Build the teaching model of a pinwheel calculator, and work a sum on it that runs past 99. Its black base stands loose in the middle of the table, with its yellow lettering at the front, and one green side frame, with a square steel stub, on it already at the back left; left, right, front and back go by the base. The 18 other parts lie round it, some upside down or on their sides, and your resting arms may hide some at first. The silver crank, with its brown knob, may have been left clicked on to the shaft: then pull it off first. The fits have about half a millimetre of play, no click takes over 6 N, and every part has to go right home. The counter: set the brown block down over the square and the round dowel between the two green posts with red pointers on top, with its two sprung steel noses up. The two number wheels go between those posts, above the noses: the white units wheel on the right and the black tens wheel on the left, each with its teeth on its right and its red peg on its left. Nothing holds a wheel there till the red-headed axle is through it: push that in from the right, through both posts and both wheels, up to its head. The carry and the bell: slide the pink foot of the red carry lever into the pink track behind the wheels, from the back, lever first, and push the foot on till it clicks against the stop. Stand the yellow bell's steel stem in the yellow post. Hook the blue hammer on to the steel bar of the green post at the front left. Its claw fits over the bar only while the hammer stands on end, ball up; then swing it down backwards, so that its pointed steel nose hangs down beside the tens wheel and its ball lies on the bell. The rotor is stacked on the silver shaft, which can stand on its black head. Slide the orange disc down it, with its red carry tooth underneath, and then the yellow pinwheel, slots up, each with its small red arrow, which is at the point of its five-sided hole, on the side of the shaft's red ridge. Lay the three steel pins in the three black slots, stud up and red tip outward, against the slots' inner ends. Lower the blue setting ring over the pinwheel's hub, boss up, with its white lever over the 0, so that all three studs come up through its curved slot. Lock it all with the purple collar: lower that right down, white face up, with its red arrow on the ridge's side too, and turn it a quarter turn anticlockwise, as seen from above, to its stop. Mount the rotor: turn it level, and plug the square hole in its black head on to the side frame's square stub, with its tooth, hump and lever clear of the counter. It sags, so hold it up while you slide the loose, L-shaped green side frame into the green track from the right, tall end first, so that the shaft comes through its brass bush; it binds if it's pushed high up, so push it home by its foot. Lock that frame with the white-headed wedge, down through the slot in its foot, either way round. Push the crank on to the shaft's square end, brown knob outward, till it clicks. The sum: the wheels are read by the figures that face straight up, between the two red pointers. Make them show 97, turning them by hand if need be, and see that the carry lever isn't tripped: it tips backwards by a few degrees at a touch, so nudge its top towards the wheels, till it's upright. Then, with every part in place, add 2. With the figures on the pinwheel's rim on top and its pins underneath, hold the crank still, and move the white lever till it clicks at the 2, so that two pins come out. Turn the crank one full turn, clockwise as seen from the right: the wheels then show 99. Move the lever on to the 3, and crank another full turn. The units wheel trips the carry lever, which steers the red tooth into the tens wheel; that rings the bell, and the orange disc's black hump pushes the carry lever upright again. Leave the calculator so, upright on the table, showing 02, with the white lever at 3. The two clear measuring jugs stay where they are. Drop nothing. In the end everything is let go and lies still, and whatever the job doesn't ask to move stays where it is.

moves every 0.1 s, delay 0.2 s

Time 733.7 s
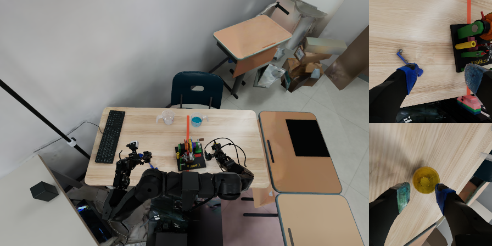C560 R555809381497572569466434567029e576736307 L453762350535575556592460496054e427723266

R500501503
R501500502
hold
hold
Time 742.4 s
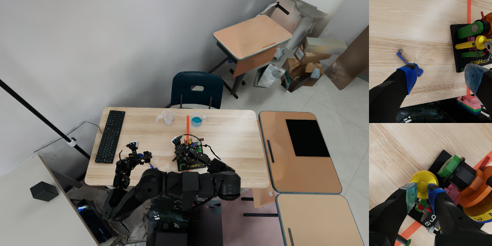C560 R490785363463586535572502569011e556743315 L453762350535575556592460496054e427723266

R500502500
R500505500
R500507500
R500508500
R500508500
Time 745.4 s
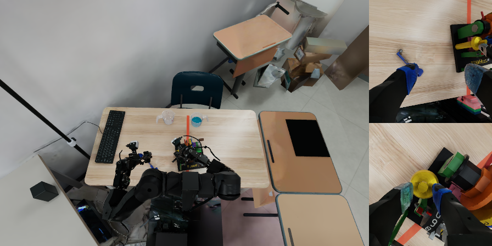C560 R490789363464586535573502569022e555743314 L453762350535575556592460496054e427723266

R530484490499509504500
R535488490498510504500
R521491494499506503500
R523493495499507504500
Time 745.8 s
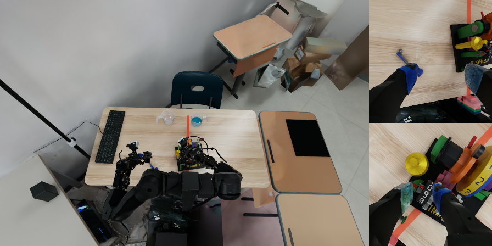C560 R500780359463585538578506563022e564742309 L453762350535575556592460496054e427723266

R529492493499510506500
R539493494499513505500
R523495496499508503500
R523495496499507503500
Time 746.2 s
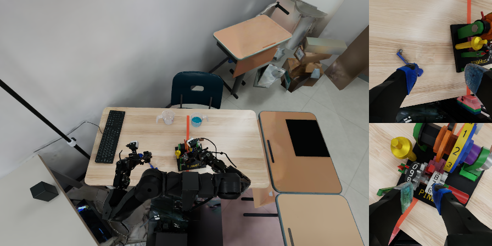C560 R511777357462583541584513553022e573739302 L453762350535575556592460496054e427723266

R529493494499509505500
R538493494499512504500
R523495496499508503500
R523495496499507503500
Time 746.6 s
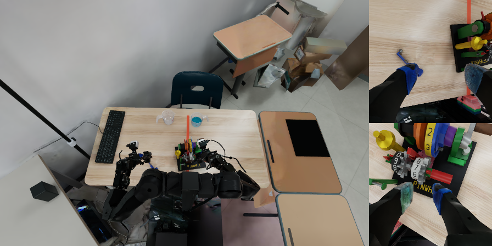C560 R522775355462581544589519542022e581735293 L453762350535575556592460496054e427723266

R530493495499510505500
R538493494499511504500
R523495495499506503500
R523496495499507503500
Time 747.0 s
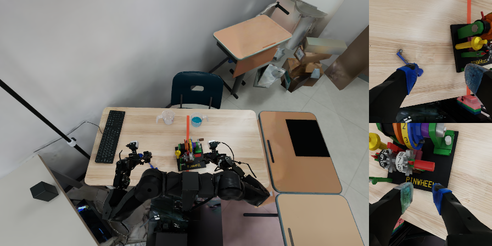C560 R534772353463579548592526529022e588727286 L453762350535575556592460496054e427723266

R529494494499509505500
R537494494499511504500
R523496496499507502500
R522497495499506502500e496495480
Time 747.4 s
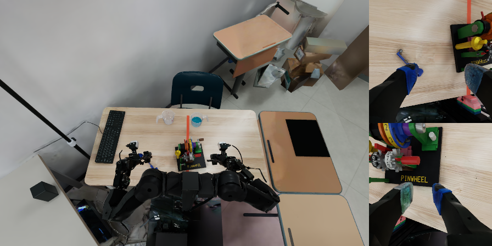C560 R545770351463577552593533517022e592718278 L453762350535575556592460496054e427723266

R526495495499507504500e490501474
R528498494497509503500
R522498495498508503500
R517498495499506503500e488509484
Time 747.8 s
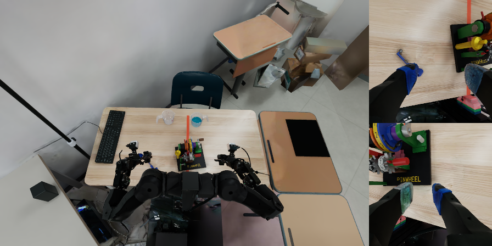C560 R554767349464576555592537508022e591714270 L453762350535575556592460496054e427723266

R515500496498505502500e487512486
R512500498499504501500
R510498500500503501500
R509500497
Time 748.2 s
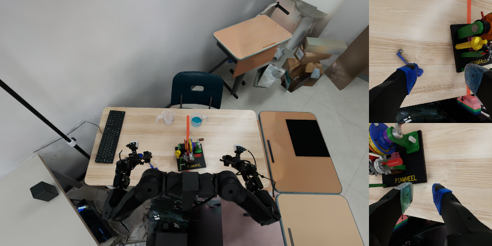C560 R561766348466575556591541501022e587716264 L453762350535575556592460496054e427723266

R508501496499503501500e488512493
R508501497498503501500e486516493
R508499500500503501500
R506499500
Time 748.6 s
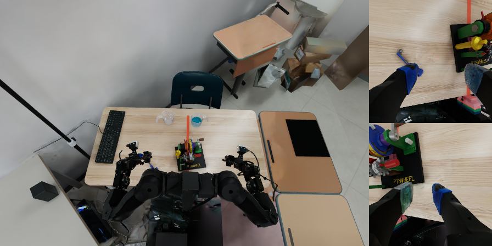C560 R564766347466575557590543497022e585718262 L453762350535575556592460496054e427723266

R503501499
R501501498
R501501499
R501501499
